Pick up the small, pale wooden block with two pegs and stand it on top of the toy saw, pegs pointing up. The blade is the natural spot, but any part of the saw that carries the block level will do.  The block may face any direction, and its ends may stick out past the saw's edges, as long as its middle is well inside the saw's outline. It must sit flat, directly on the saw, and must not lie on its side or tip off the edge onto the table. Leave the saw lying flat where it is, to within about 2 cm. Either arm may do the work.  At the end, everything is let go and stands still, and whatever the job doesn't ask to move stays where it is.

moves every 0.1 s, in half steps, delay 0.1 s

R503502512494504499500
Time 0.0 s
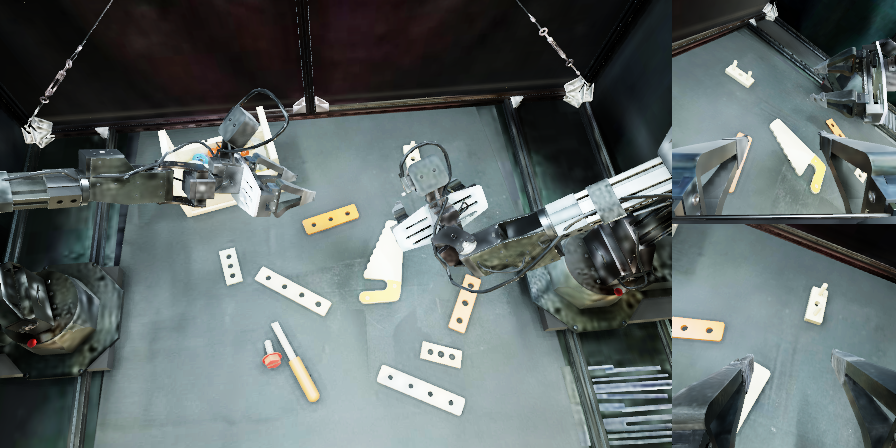C565 R535688351479561576590481540061 L488676349585546526453544576061

R506506525488508497500
R509508551476518498500
R508506571468524501500
R509512595459530506500
R510518609455532512500
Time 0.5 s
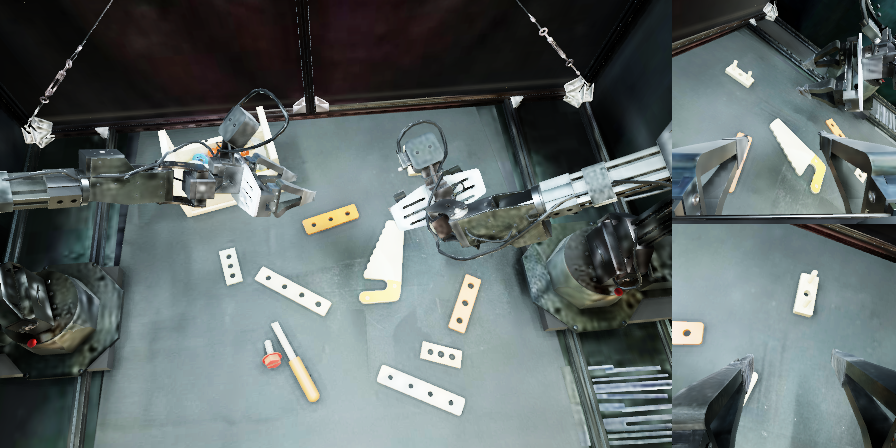C565 R538693361491575566593483532061 L488676349585546526453544576061

R507530617456530516500
R507542617458528516500
R503552599466522515500
R500556582473518512500
R495552558481512508500
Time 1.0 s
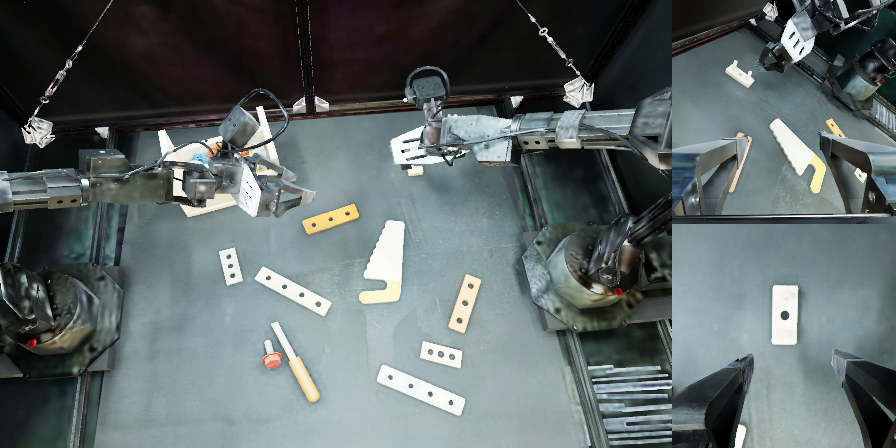C565 R542705383497591541599497516061 L488676349585546526453544576061

R492546543486508505500
R491530529492504503500
R490518521496502502500
R491502515
R489492513
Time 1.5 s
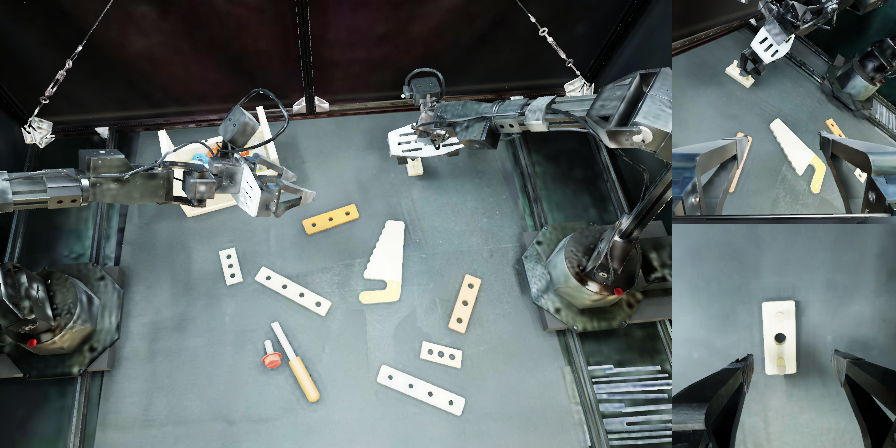C565 R542714388499594533599497512061 L488676349585546526453544576061

R491488513
R491488513
R493488511
R491486513
R493488511
R493488511
R493488511
R493488513
R493488511
R493488511
R491488511
R491486511
R491486511
R493488511
R493488511
R491488511
R493488511
R493488511
R493488511
R491486511
R493488511
R493488511
R493488511
R491492513
R491498513
R489500515503500506500
R489502515503500506500
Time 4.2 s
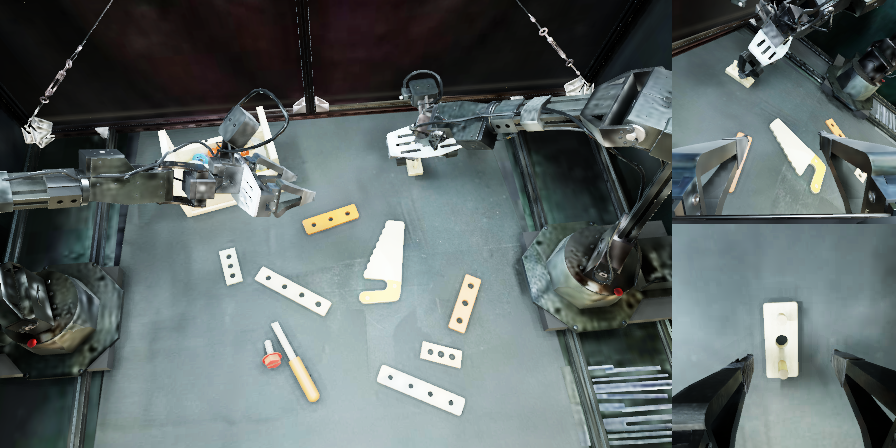C565 R542716388498594533599497513061 L488676349585546526453544576061

R491504515503502506500
R493506513
R495506512
R495506512501502506500
R495506512501500506500
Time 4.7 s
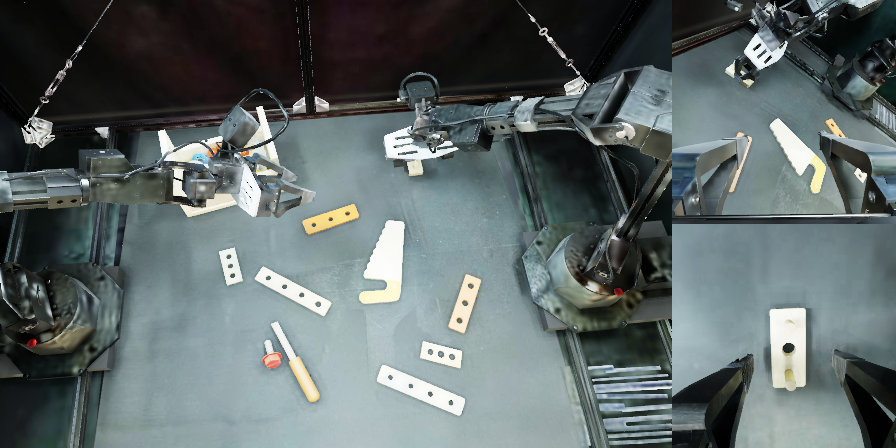C565 R540718389497594534599499513061 L488676349585546526453544576061

R499508510
R499510508
R499510506
R501510508
R501510506
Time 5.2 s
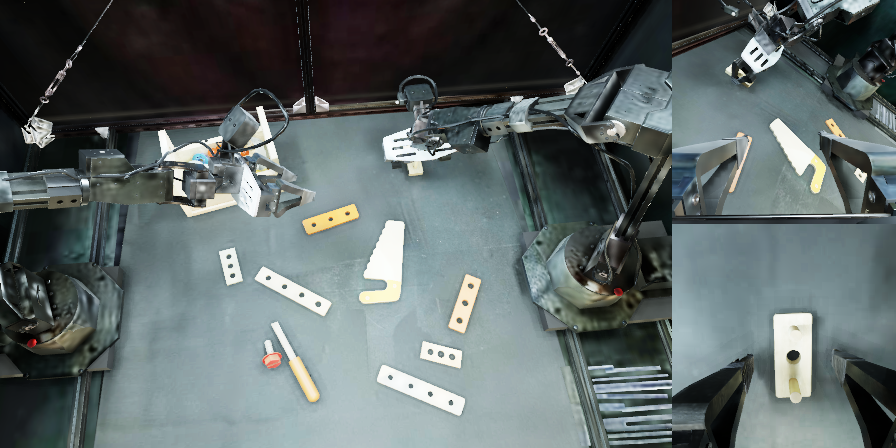C565 R540721390495594534599500514061 L488676349585546526453544576061

R499508506
R501510506
R501510508
R501510506
R500500500500500500500
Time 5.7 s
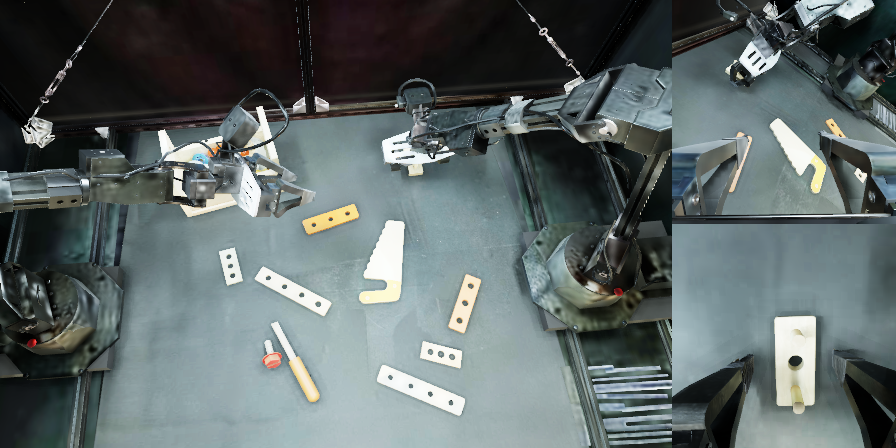C565 R539723390495594535599500514061 L488676349585546526453544576061

R500500500
R502500500
R502498500
R502496500
R500494502
R500494500
R500492502
R498488504
R500490504
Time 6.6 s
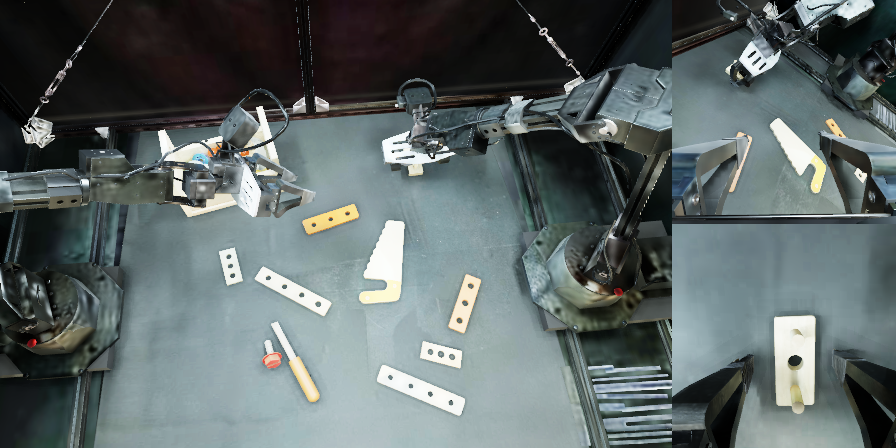C565 R540723390495594534599500514061 L488676349585546526453544576061

R498488504
R498488504
R498490504502500502460
R498490504502500502460
R495490506502500502460
